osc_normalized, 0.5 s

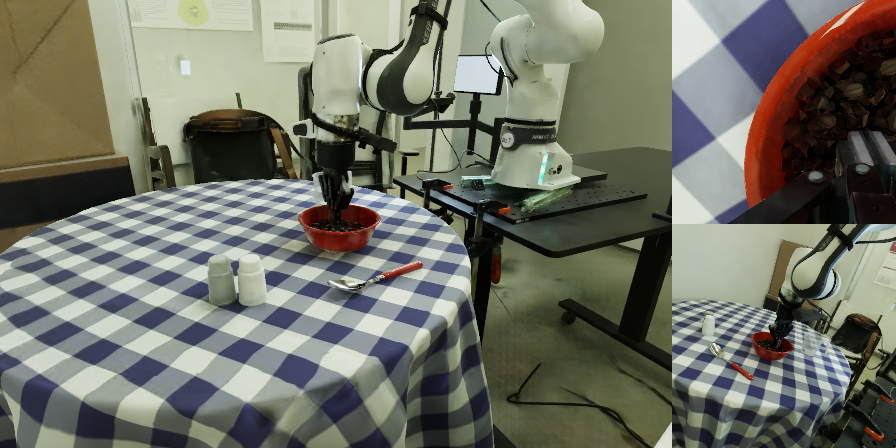R 530 33 40, 0 0 -100, 0 100 0, 6. Camera 851 763 347, -38 -85 -37, -91 41 0

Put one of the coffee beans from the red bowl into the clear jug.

[-0.084, -0.249, 0.486, -0.003, 0.000, 0.030, 1.00]
